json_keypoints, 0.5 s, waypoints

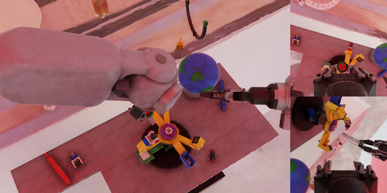R 520 -60 120, -8 99 -15, -52 9 85, 62. L 426 86 154, 24 5 -97, 81 -56 17, 30. Camera 99 29 882, 45 8 -89, 18 -98 0
{"right": {"points": [529.2, -178.0, 138.7, 541.4, -63.6, 85.5, 498.7, -56.0, 154.9]}, "left": {"points": [397.7, 79.0, 270.8, 446.5, 71.6, 158.7, 406.2, 99.5, 150.3]}}

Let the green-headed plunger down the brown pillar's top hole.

{"right": {"points": [529.2, -178.1, 139.0, 541.7, -63.8, 85.3, 498.5, -56.0, 155.1]}, "left": {"points": [410.8, -0.4, 255.8, 439.5, 12.9, 139.6, 425.7, 27.4, 139.6]}}
